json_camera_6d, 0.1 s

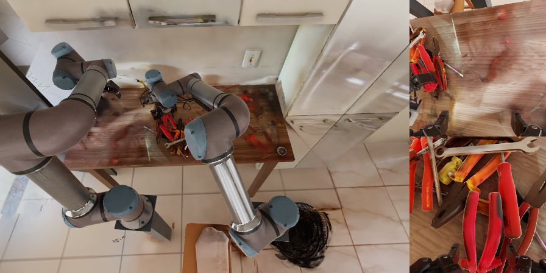R -219 -102 1231, 5 57 82, -87 43 -24, 71. L -471 -190 1093, 30 48 82, -95 18 24, 88. Camera 1047, 0 -51 -86
{"right": {"position": [-0.219, -0.102, 1.231], "rotation": [0.489, 0.702, -0.518, -0.871, 0.429, -0.241], "gripper": 0.071}, "left": {"position": [-0.471, -0.190, 1.093], "rotation": [0.035, 0.858, -0.513, -0.953, 0.183, 0.241], "gripper": 0.088}}

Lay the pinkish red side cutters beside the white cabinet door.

{"right": {"position": [-0.218, -0.099, 1.236], "rotation": [0.485, 0.702, -0.522, -0.873, 0.427, -0.238], "gripper": 0.070}, "left": {"position": [-0.471, -0.190, 1.093], "rotation": [0.035, 0.858, -0.513, -0.953, 0.183, 0.241], "gripper": 0.088}}
